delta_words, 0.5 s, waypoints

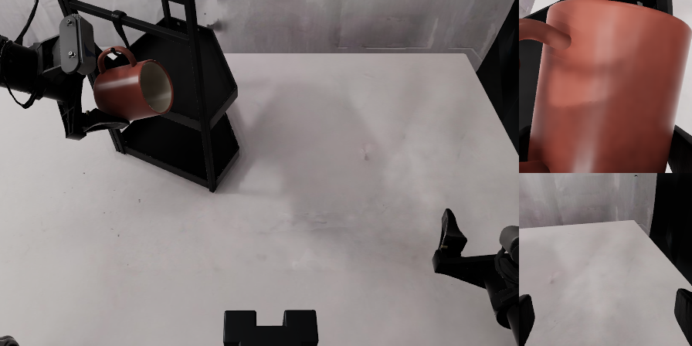R 299 460 277, 14 21 97, 99 -2 -14, 100. L -220 427 488, 62 68 40, 18 38 -91, 85. Camera 638, 0 79 62, 100 0 0

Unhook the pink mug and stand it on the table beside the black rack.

L right 2 up 8 tipaway 0 close 30
